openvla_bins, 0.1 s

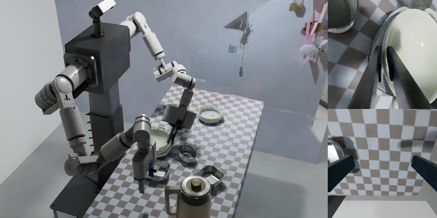R -73 308 1590, 3 83 56, -35 53 -77, 94. L 32 165 1937, -35 93 11, -90 -30 -32, 8. Camera 1280, 0 -83 -56

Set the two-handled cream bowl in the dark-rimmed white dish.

128 128 128 128 128 128 255 127 128 128 128 128 128 50
